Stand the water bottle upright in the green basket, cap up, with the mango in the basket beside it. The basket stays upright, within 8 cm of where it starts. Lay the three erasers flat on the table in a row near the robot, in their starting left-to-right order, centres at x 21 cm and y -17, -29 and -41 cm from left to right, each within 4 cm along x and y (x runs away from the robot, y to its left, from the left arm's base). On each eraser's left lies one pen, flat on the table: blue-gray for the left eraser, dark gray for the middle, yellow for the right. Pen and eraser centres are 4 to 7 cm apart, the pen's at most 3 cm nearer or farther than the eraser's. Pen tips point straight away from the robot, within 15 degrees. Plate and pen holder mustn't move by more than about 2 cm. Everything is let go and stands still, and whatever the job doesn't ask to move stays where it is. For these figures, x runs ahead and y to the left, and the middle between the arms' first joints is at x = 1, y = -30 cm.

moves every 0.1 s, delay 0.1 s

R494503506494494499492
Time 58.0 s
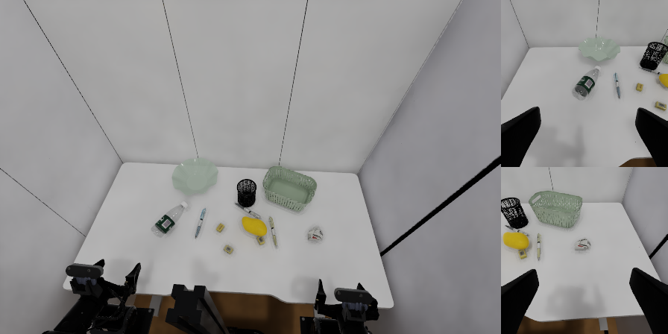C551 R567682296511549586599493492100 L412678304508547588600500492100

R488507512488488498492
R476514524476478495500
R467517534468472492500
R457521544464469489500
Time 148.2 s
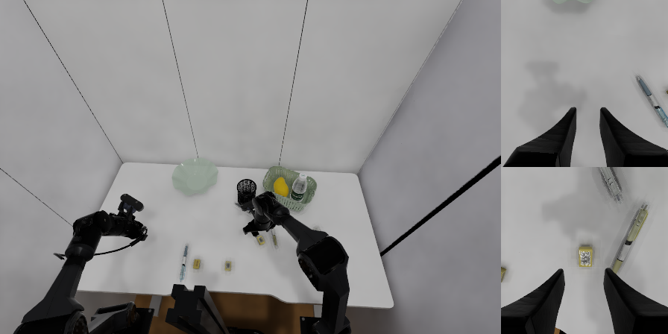C551 R514724350501600502587498549043 L408698342513589543589508456024

R503504498 L494490502502488493500
R503504498 L497492501501494496500
R502504498 L499494501501497498500
R501503499 L499495501
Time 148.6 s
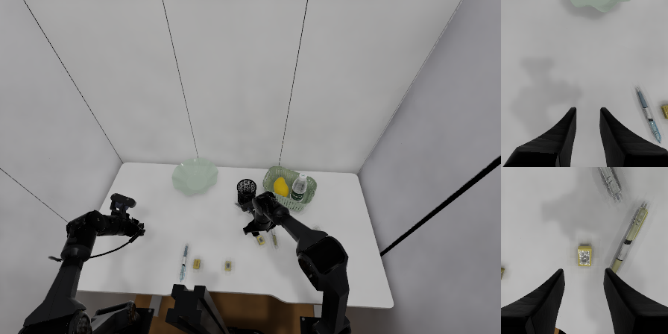C551 R514724350502600502587498549043 L406696342514588545595501468024

L499495501
L499495501
L499495501
L499495501
L499495501
L499496501
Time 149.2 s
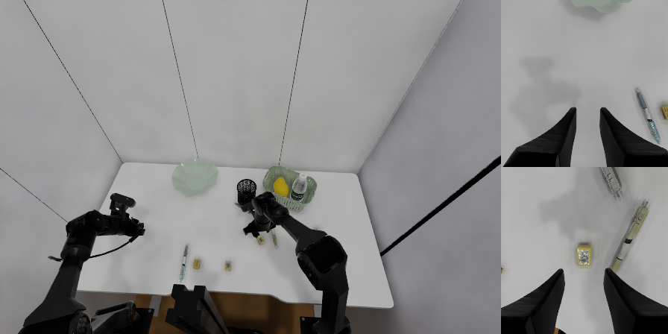C551 R515725350502600501587498549043 L406696342514588546595501469024

L500497500
hold
hold
hold
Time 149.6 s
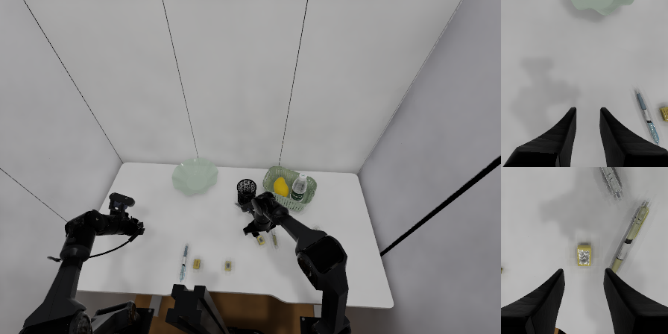C551 R515725350502600501587498549043 L406695342514588546595501470024

hold
R500509499
R501518499500502501500
R501529499
R501536500
R500533501
R499529501
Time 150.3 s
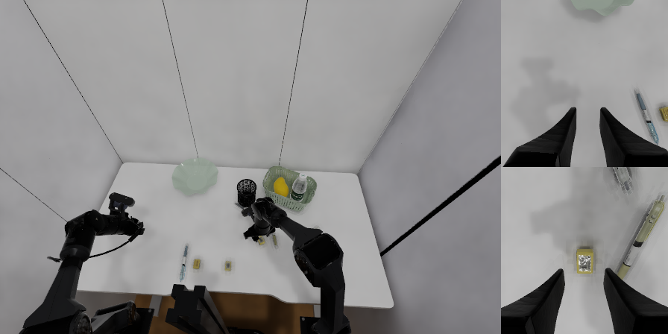C551 R515733348503600500587498549043 L406695342514588546595501470024

R499521501
R499516501
R500510501
R500505501
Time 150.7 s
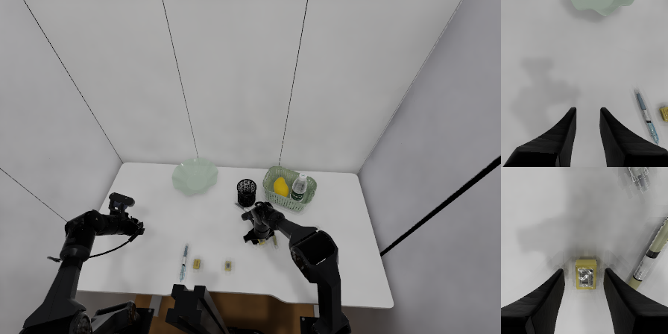C551 R515740348503600500587498549043 L406695342514588546595501470024

R500503501
R500502501
R501502501
R501502501
R500502501
hold
R500502501
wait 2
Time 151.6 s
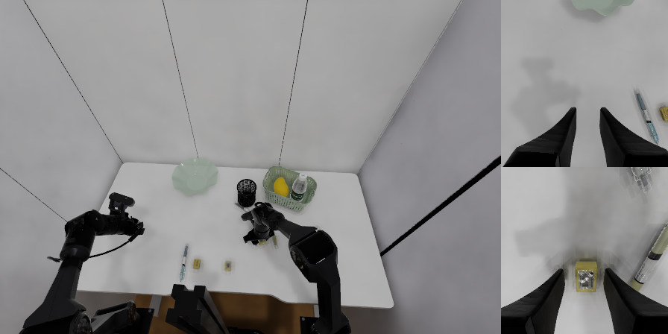C551 R515741349502600500587498549043 L406695342514588546595501470024

hold
hold
hold
hold
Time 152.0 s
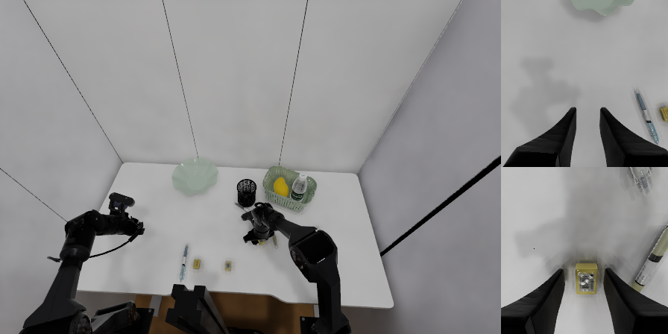C551 R515741349502600501587498549043 L406695342514588546595501470024

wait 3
R500500499500501500495
R500500499500501500495
R500500500500501500490
R500499500500500500490
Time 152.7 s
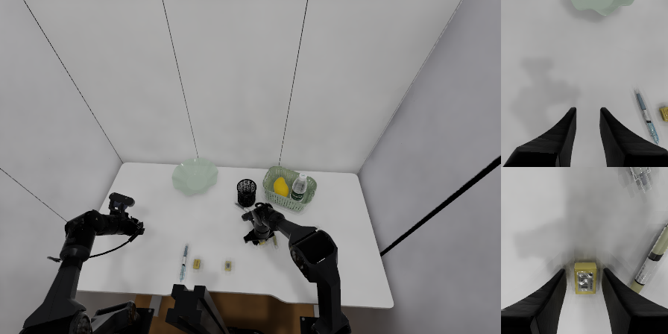C551 R515741349502600500588498548037 L406695342514588546595501470024

R499499500500500500490
R499499500500500500490
R500499500500500500490
R499499500500500500490
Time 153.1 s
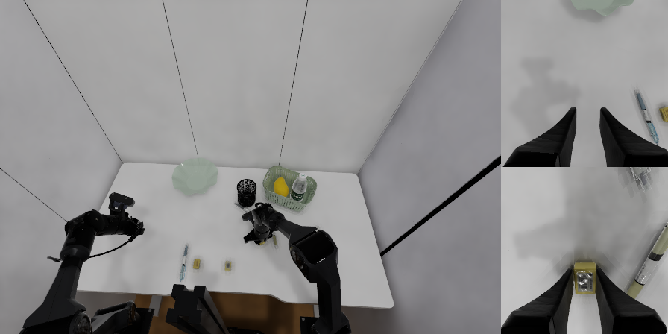C551 R515741349502600500588498548022 L406695342514588546595501470024

R499499500500500500490
R500499500500500500495
R500499500500500500495
R499489499500500500495
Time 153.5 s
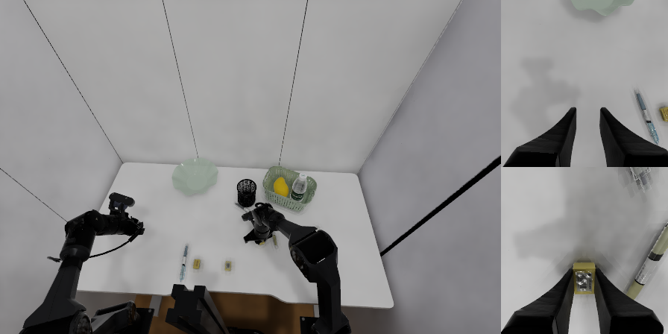C551 R515741349502600500588498548021 L406695342514588546595501470024

R499479499500500500505
R499468493
R498459488
R498463486
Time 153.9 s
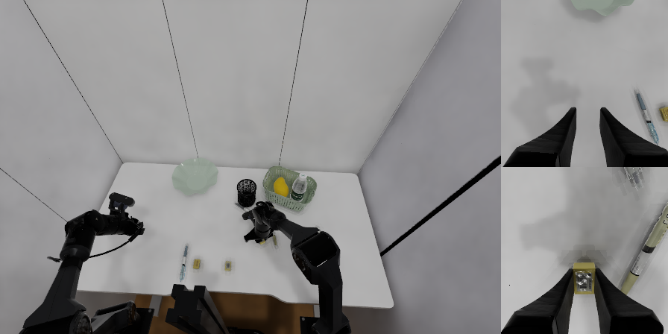C551 R515738348502600500588498548021 L406695342514588546595501470024

R498471486
R498482490
R499490493
R500494495
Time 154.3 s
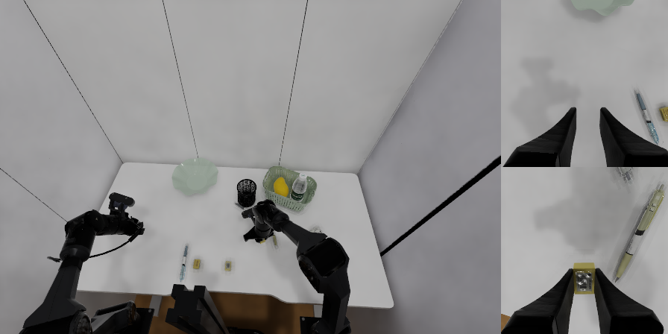C551 R515729345502600501588498547021 L406695342514588546595501470024

R500494496
R499494496
R499494497
R499494497
R499494497
R499494497
R499494497
R499495497
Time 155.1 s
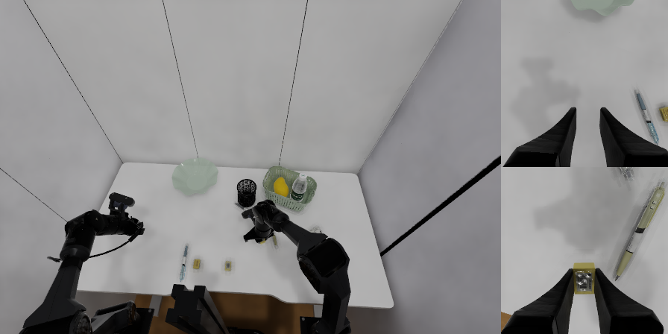C551 R515728345502600501588498547021 L406695342514588546595501470024

R499497498
R499498499
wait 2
R500500489500507500500
R500501478499515500500
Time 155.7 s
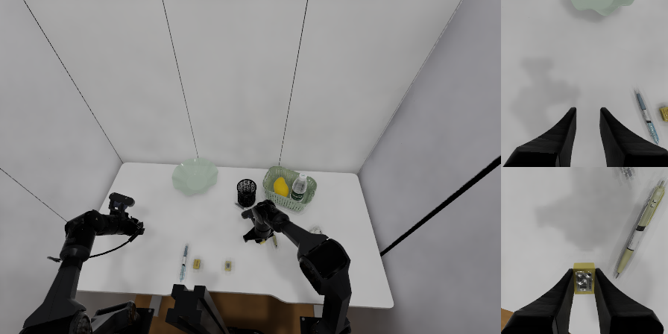C551 R515728344502600501588498547021 L406695342514588546595501470024

R499505461499526501500
R498508451500534501500
R497517455501532501500
R497524464501528502500
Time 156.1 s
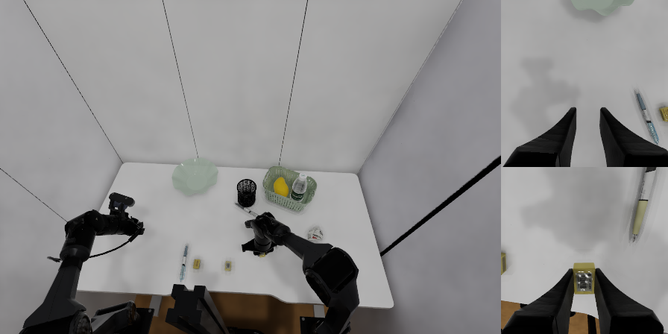C551 R515729329504600498598497521021 L406695342514588546595501470024

R497528480502517502500
R497528492502509502500
R496523500502504502500
R497521502
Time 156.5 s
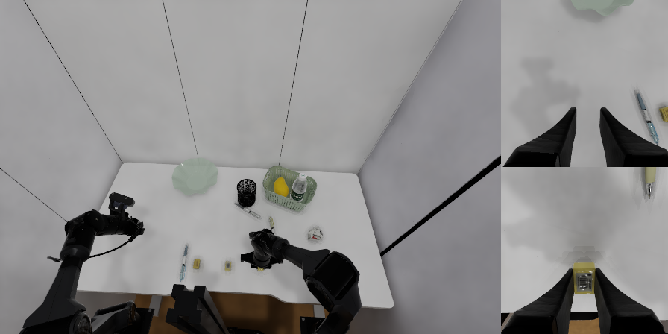C551 R515736322503600499600497501021 L406695342514588546595501470024

R499515501
R499509501
R500506500
R500505500
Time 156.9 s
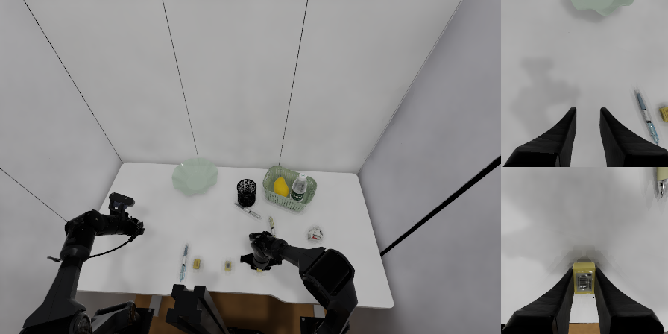C551 R514740322502600500600498500021 L406695342514588546595501470024

R500505500
R500505501
R500505501
R500504500
R500504500
